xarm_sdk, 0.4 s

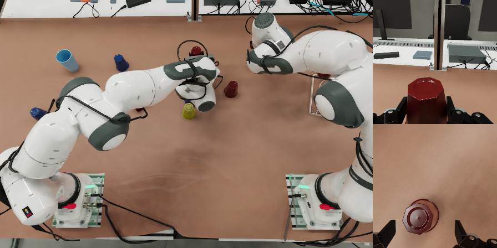R 633 -342 78, 19 -29 -94, -81 -58 2, 87. L 634 -7 125, 95 10 -30, 10 -99 0, 61. Camera -52 24 1048, 33 2 -94, 0 -100 -2
right.set_servo_cartesian([632.8, -342.5, 78.1, 178.9, -20.3, -54.0])
right.set_gripper_position(841)
left.set_servo_cartesian([634.5, -7.5, 124.9, -179.9, -72.4, 5.7])
left.set_gripper_position(588)

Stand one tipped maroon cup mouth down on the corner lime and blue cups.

right.set_servo_cartesian([645.8, -345.2, 49.0, 179.8, -20.3, -54.4])
right.set_gripper_position(847)
left.set_servo_cartesian([638.4, -13.8, 115.7, -180.4, -72.8, 6.2])
left.set_gripper_position(200)
